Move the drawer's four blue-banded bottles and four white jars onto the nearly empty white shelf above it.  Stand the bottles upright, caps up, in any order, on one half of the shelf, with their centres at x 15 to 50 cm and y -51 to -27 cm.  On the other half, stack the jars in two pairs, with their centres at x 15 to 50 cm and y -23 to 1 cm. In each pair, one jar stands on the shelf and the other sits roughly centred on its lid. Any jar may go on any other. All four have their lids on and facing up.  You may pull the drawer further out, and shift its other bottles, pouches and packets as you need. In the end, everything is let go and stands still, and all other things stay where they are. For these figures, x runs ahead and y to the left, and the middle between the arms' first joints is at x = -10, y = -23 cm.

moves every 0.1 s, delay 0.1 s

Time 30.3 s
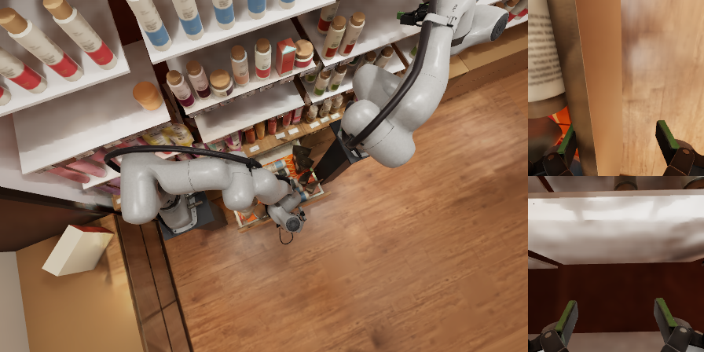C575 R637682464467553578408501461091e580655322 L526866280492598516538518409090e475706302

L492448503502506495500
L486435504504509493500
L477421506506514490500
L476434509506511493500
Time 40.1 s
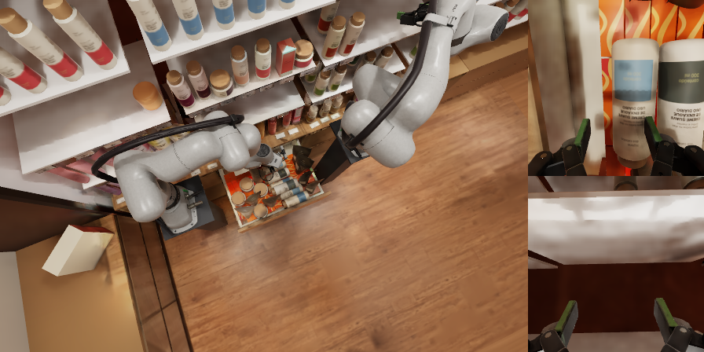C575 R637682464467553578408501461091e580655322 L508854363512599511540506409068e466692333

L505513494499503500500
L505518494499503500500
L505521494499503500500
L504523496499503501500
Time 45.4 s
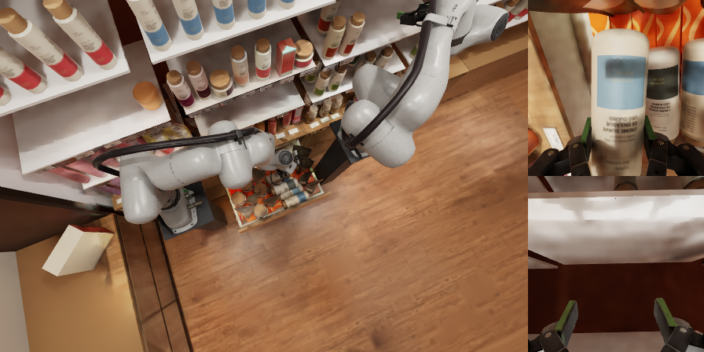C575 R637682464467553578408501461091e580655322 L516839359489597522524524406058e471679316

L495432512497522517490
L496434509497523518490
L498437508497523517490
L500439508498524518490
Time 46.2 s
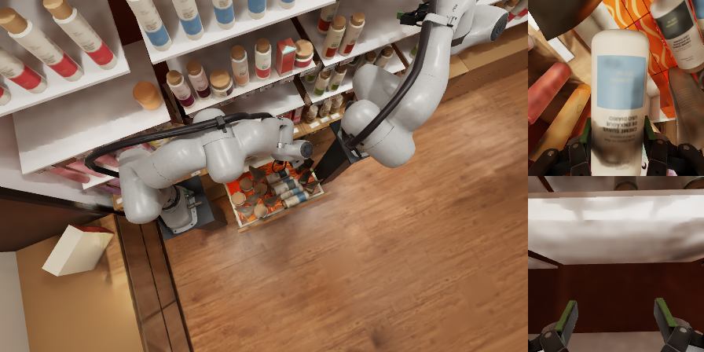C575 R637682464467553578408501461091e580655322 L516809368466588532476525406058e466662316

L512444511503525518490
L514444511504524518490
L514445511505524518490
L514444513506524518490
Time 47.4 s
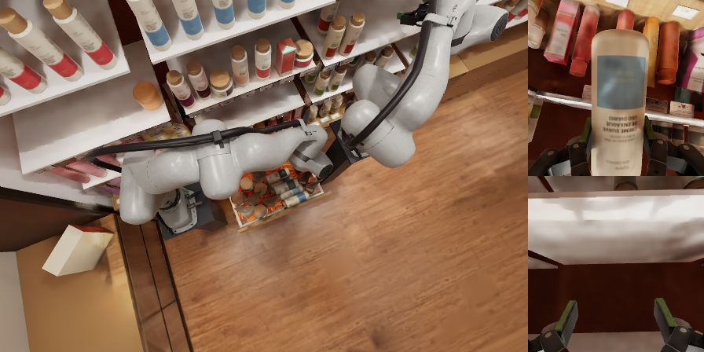C575 R637682464467553578408501461091e580655322 L530771380466555577416519449058e466656304

L503447518512522515490
L499448517512523515490
L495450517512523514490
L494453517511523514490
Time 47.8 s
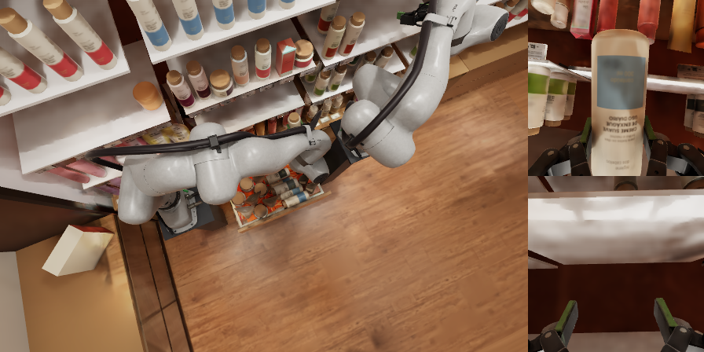C575 R637682464467553578408501461091e580655322 L535759387479538590406516471058e465653300

L492457519511523513490
L491460520511523512490
L488474522509520510490
L484487523507517508490
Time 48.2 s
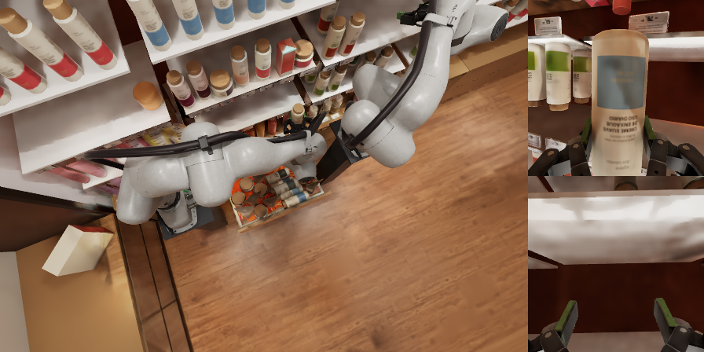C575 R637682464467553578408501461091e580655322 L537748394498522597400508496058e462648298

L484494516504511506490
L485500514502508505490
L488502511501506504490
L491503512501505504490
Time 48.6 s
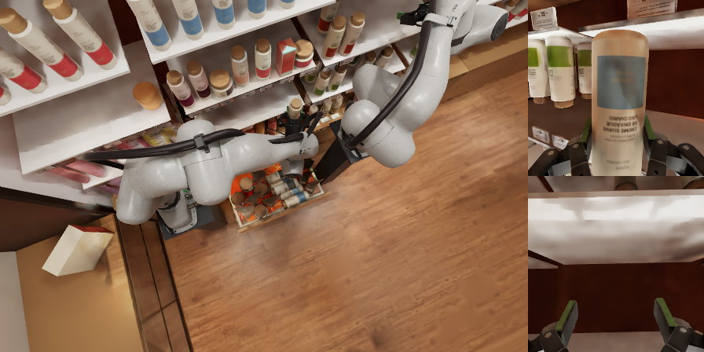C575 R637682464467553578408501461091e580655322 L535748400508517598400504508058e461647299

L491503510501503504490
L492501512501503504490
L493500512501502503490
L494498513501502503490
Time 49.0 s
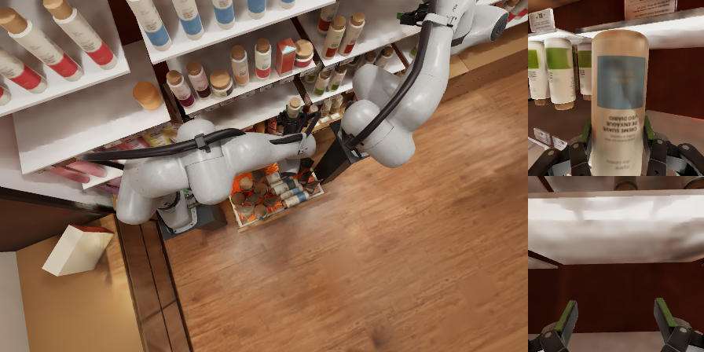C575 R637682464467553578408501461091e580655322 L534749402511515598401503511058e461647300

L494494514500502503490
L496490514500502503490
L496491511500501503490
L496492508
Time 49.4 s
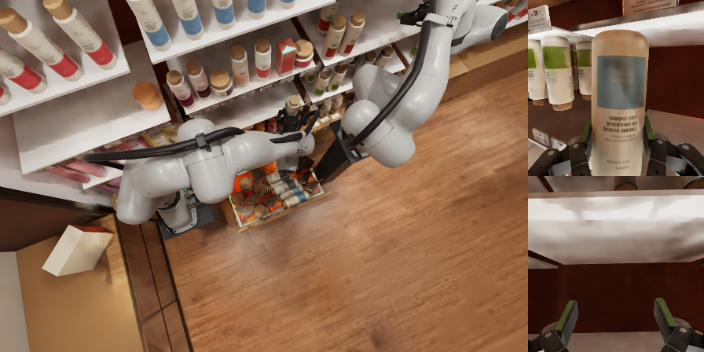C575 R637682464467553578408501461091e580655322 L533749405512514598401502512058e461648300

L498493505
L498493504
L498493504
L498494504
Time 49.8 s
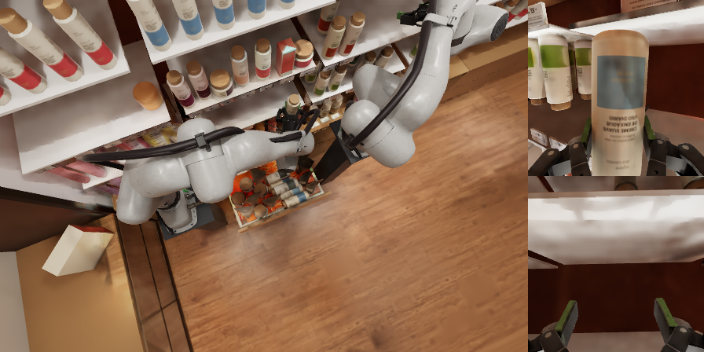C575 R637682464467553578408501461091e580655322 L533748405512514598401502512058e461648301

L498495503
L498495501
L498496499
L499498498
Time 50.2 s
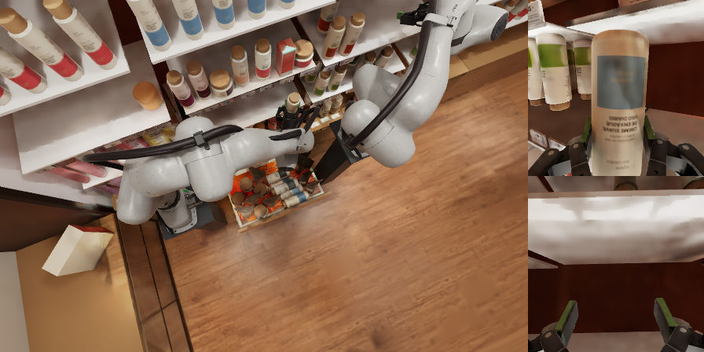C575 R637682464467553578408501461091e580655322 L533747407513514598401501513058e461647301

L498500497
L497502497
L497503497
L497502498
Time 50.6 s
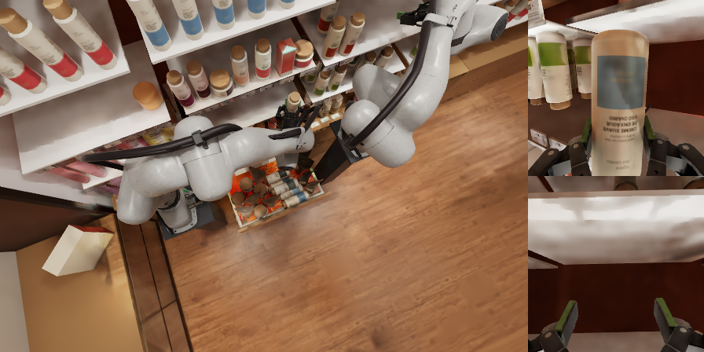C575 R637682464467553578408501461091e580655322 L533747407513515598401500513058e460646301

L499501498
hold
hold
hold
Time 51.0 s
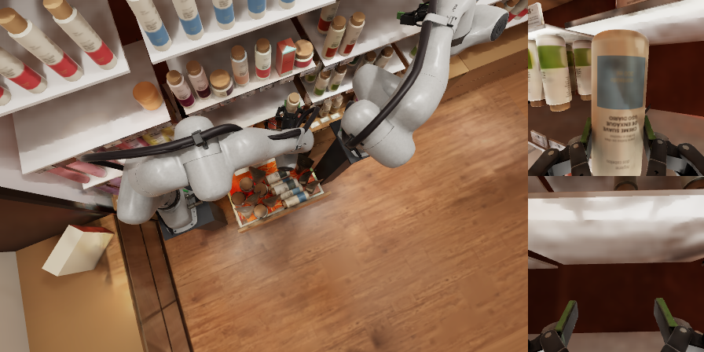C575 R637682464467553578408501461091e580655322 L532747406513515598401500513058e460646302

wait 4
L500501510499500499490
L502502520497500498490
L504504534495499497490
L507506546493499496490
L510505546494499496490
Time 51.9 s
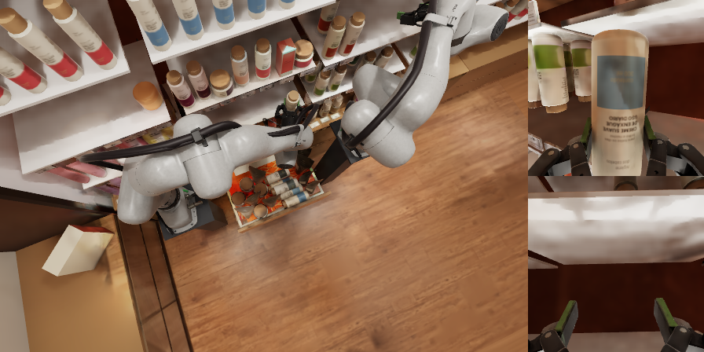C575 R637682464467553578408501461091e580655322 L532747410512517598401501512058e460646304

L513507550494500497490
L515511549495501498490
L517514540497501499490
L517517539
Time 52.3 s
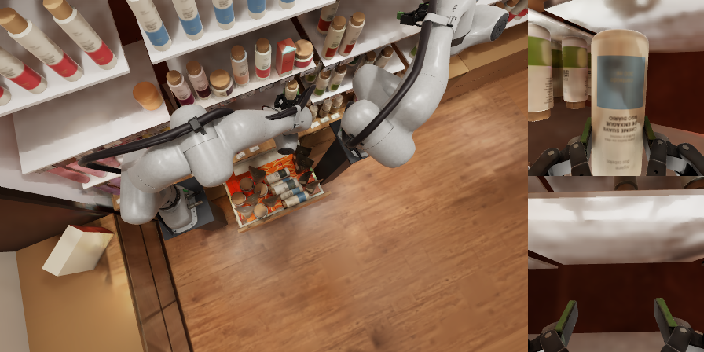C575 R637682464467553578408501461091e580655322 L531746423511523597401507510058e459647311

L518518535
L519519532
L518517525
L517516523
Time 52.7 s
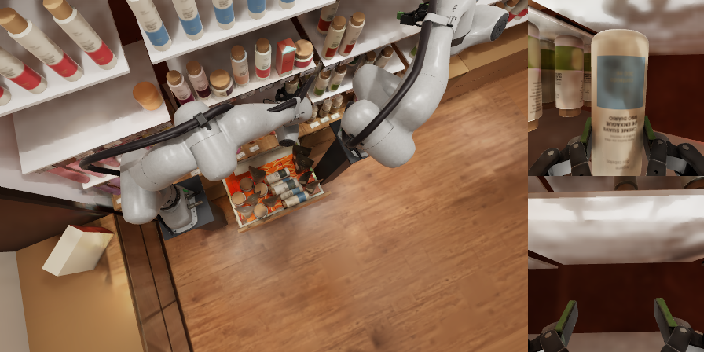C575 R637682464467553578408501461091e580655322 L532748431510524597401508509058e460651315

L515515520500503501490
L515515519
L513514519
L513514517
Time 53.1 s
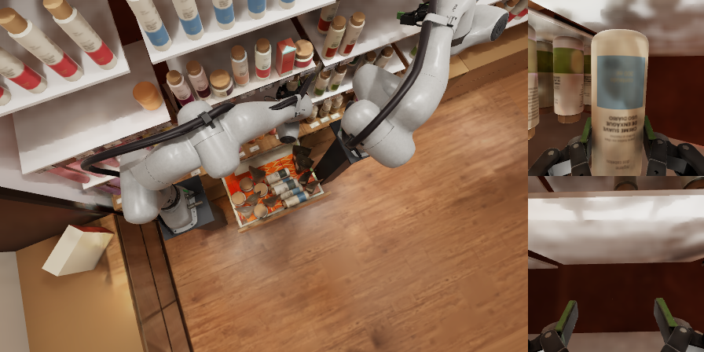C575 R637682464467553578408501461091e580655322 L534749435511524596401508509058e461654318

L512516515
L512518513
L512519512
L512518510
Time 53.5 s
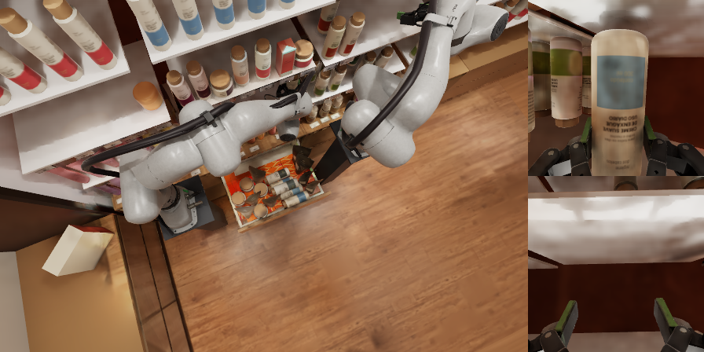C575 R637682464467553578408501461091e580655322 L534750437511524596401508509058e462656319

L512516509
L512513508
L511512507
L511511507
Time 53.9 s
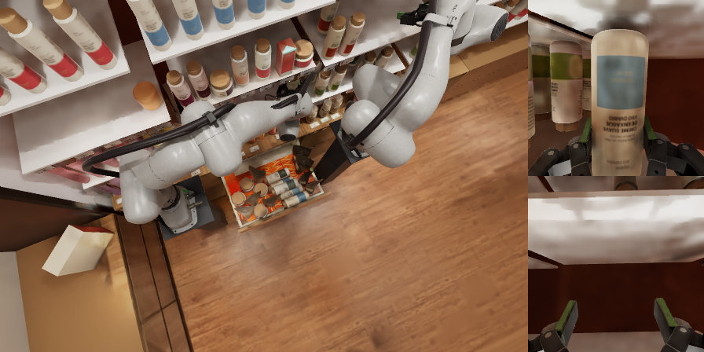C575 R637682464467553578408501461091e580655322 L534752438511524597401507510058e462657320

L510512507
L509510507500501501514
L507507506500501501513
L505504504500500501513
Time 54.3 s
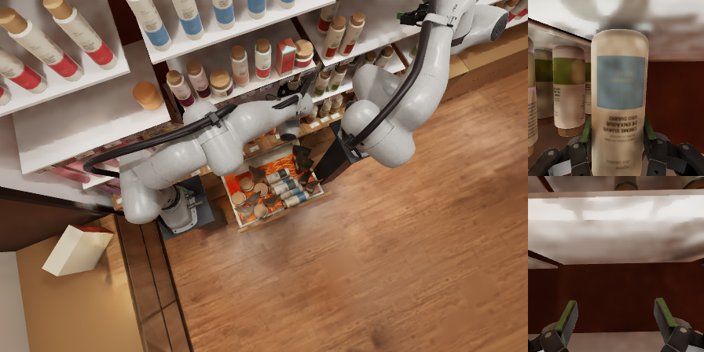C575 R637682464467553578408501461091e580655322 L536754439512524596401507511060e463659321

L502504500499500500509
L499505498
L496505497
L496503497
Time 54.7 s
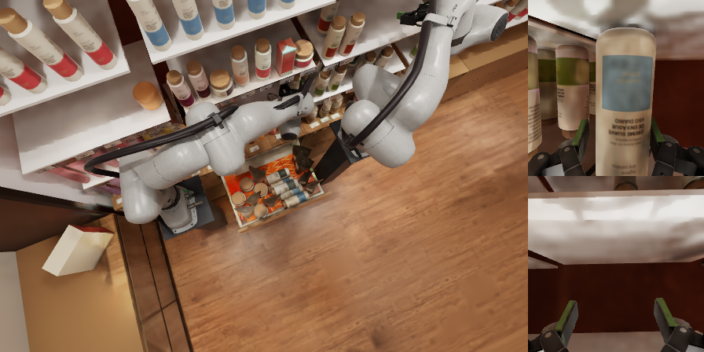C575 R637682464467553578408501461091e580655322 L538754440513523596401507512071e464661321

L496502498
L496501498
L496501498
L497501498
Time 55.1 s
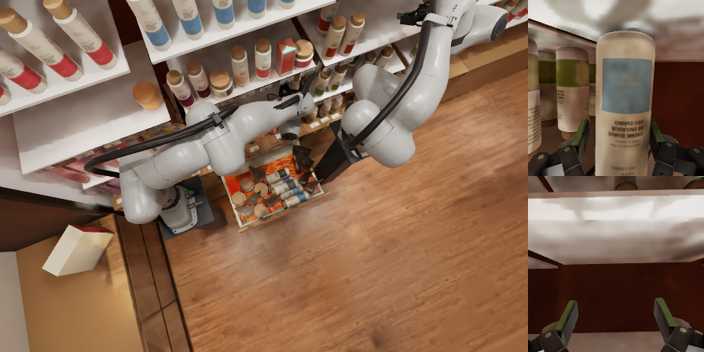C575 R637682464467553578408501461091e580655322 L538754440513524596401507512071e464661321

L497500498
L497500498
L498500498
L499499498
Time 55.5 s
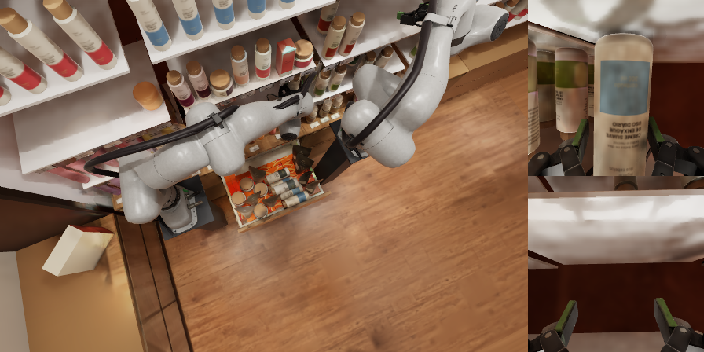C575 R637682464467553578408501461091e580655322 L537755440513524596401507511071e464661321

L499498499
L500498499
L500498499
L500498499
L500498499
L500498499
L500498499
L500498499
L500498499
L500498499
hold
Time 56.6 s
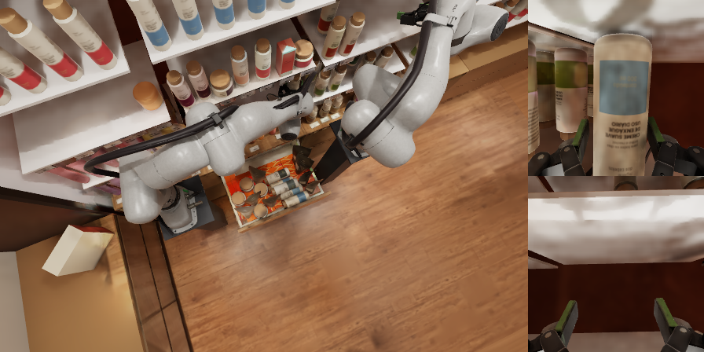C575 R637682464467553578408501461091e580655322 L537755440512524596401507511071e464661321

hold
hold
hold
hold
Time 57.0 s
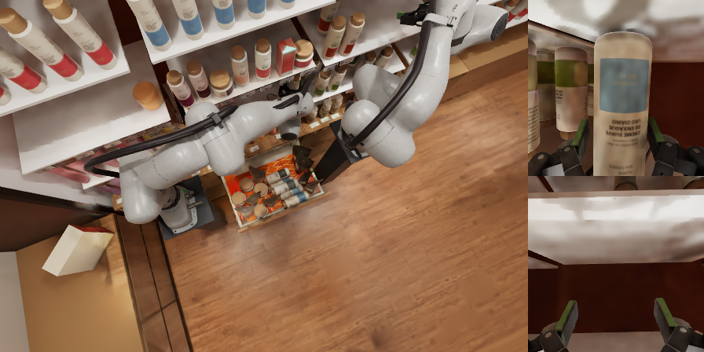C575 R637682464467553578408501461091e580655322 L537755440512525596401507511071e464660320

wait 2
L498499491
L497498481
L496497472
L495496466
L494496463499499499500
L492497463498498499500
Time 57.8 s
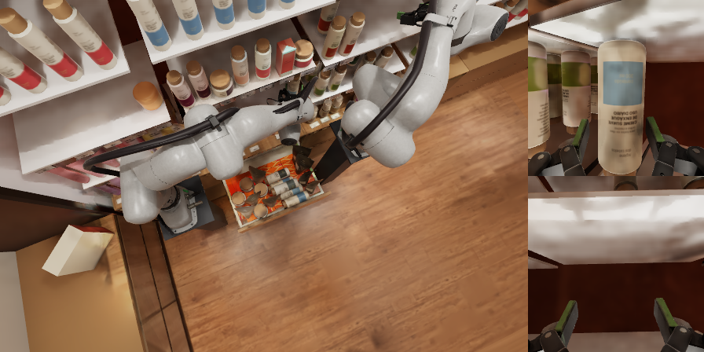C575 R637682464467553578408501461091e580655322 L536755432512525596401505511071e464657317

L489503461494493499500
L486507458491489499500
L489507467491490500500
L490509468489489500500
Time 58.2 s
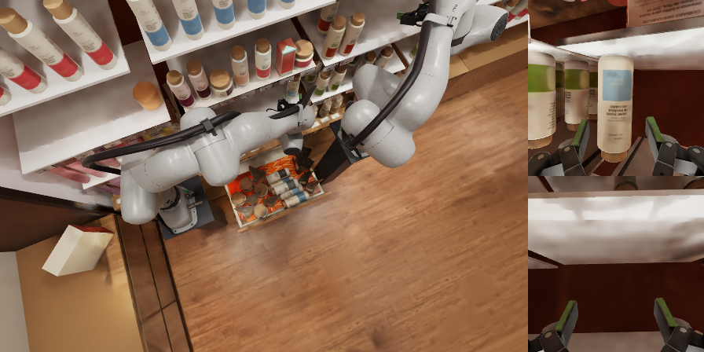C575 R637682464467553578408501461091e580655322 L534756420505531595400506504071e462653312

L488512468487487499500
L490510476489489499500
L491512473488487498500
L490515471486484497500
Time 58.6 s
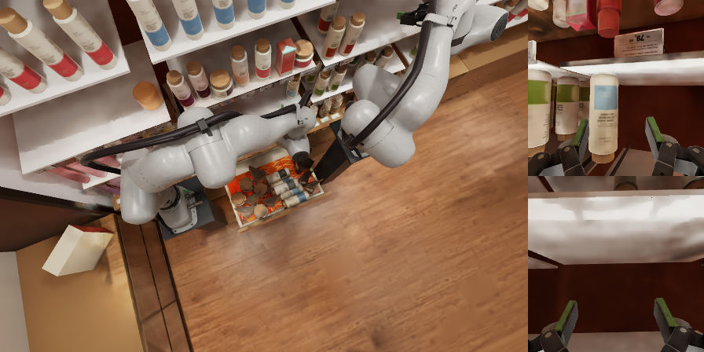C575 R637682464467553578408501461091e580655322 L531760409494543590401506490071e461650310

L492512480489488498500
L494513479488487497500
L494516478487485496500
L494520473485482494505
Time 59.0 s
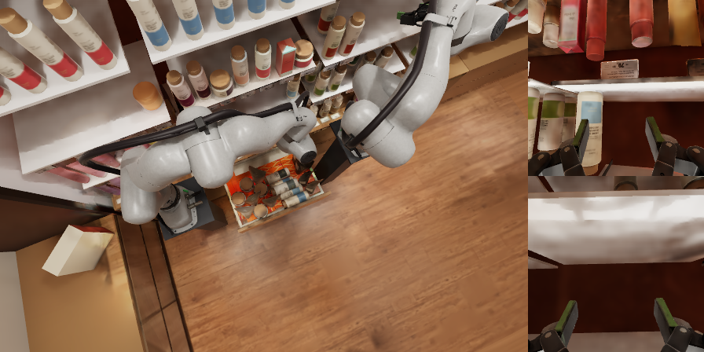C575 R637682464467553578408501461091e580655322 L527765399482555582403505475071e460648310

L497521471484480493505
L500522472484480492505
L501522474485479492500
L502523475485479491500
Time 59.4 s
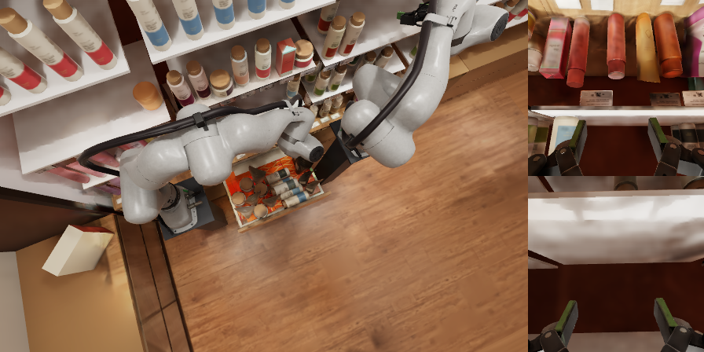C575 R637682464467553578408501461091e580655322 L524772386470569566411503455076e459648312

L503525476486478490500
L505527477487478489500
L505528478488477489500
L507531478489476488500
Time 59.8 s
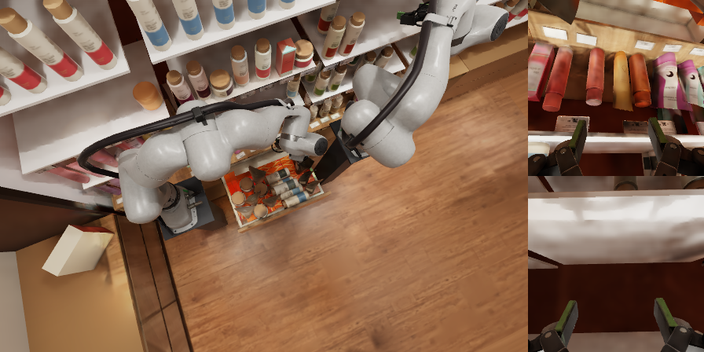C575 R637682464467553578408501461091e580655322 L522779375464581546422501438076e458648315

L509533478489475488500
L510537479490474487500
L511539479490474486500
L512541480491473485500
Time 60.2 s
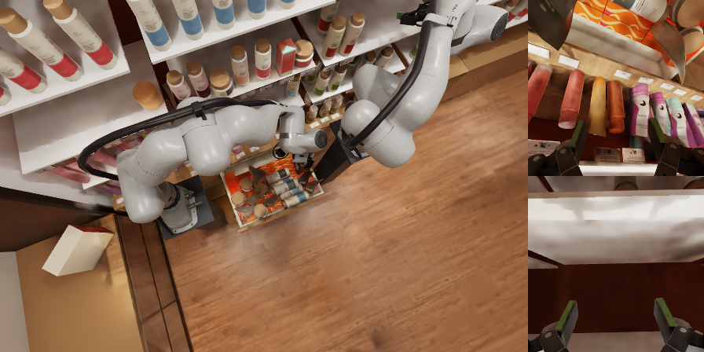C575 R637682464467553578408501461091e580655322 L521785364464590526438498422076e458649319

L511541479492473485500
L510540478493473485500
L510540477494473485500
L510539477495472485500
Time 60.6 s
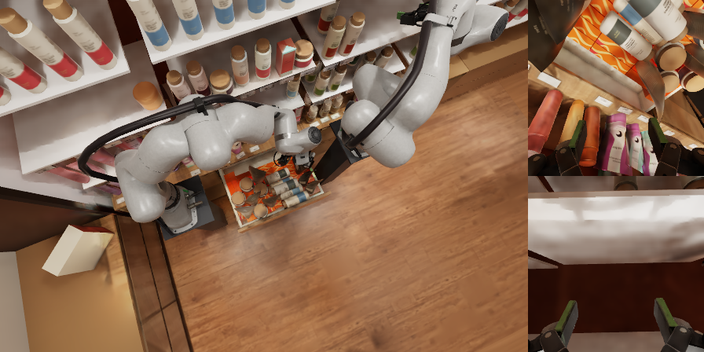C575 R637682464467553578408501461091e580655322 L523795355472595509458497409076e458651323

L510539477495472485500
L510539477496471485500
L510539477497471485500
L510540477499471485500
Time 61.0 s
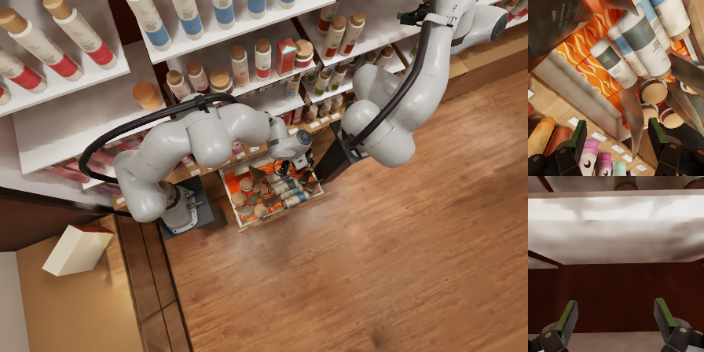C575 R637682464467553578408501461091e580655322 L524805346484599499481496402076e458653325

L511540476500471485500
L511540475501471485500
L511540474502471486500
L509540474504472487500
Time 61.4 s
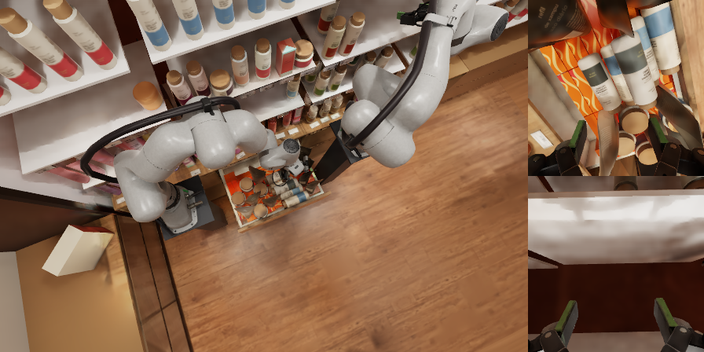C575 R637682464467553578408501461091e580655322 L525814336499600495507495400076e461657324

L508538478506475489500
L507533484506479491500
L506529490506484493500
L506525496505487495500
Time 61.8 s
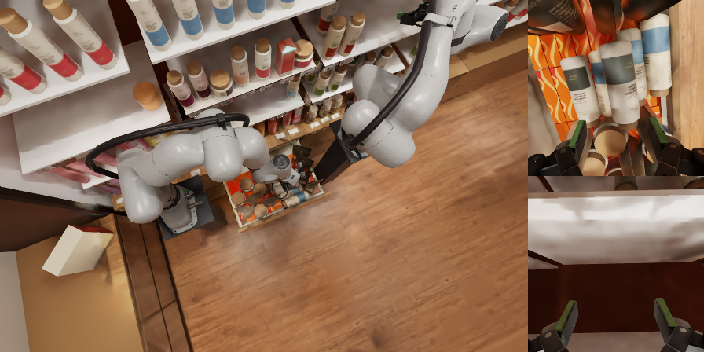C575 R637682464467553578408501461091e580655322 L525824326510600500527497404076e466663317

L505522502504490496500
L505520505504492496500
L506519508503493496500
L507518509502494497500
